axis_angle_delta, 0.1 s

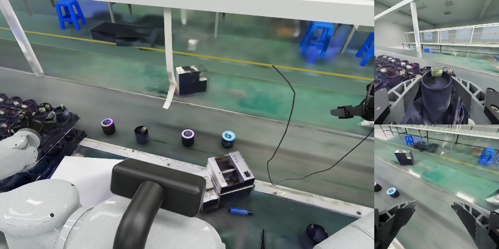R 642 -419 284, 66 39 -64, 51 -86 0, 78. L 396 682 182, 85 50 -17, 51 -86 0, 61. Camera -87 -88 774, 70 22 -68, 31 -95 0

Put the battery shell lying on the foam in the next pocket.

right position: 0.0 0.0 0.0; rotation: -0.09 0.30 -0.95 0.1; gripper: 7.9
left position: -0.1 -0.1 -1.1; rotation: 0.10 0.63 -0.77 0.1; gripper: 2.1
